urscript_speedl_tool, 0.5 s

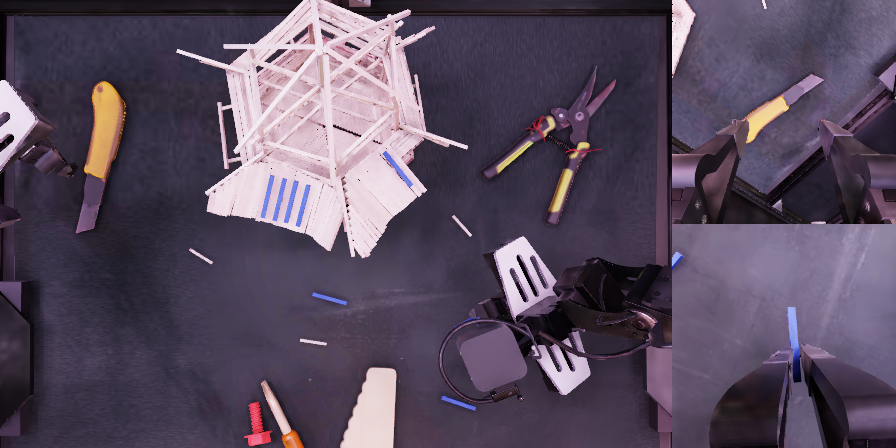R 154 629 -95, -40 89 -20, -44 0 90, 2. L -281 503 40, 2 100 -1, -76 1 -65, 56. Camera 698, -1 100 2, 100 1 0

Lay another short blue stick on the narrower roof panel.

speedl(in_tool([0.108, 0.150, -0.142, -0.68, 0.19, 1.18]), a=5) # right
rq_move(251) # right
speedl(in_tool([0.000, 0.000, 0.000, 0.00, 0.00, 0.00]), a=5) # left
rq_move(1) # left
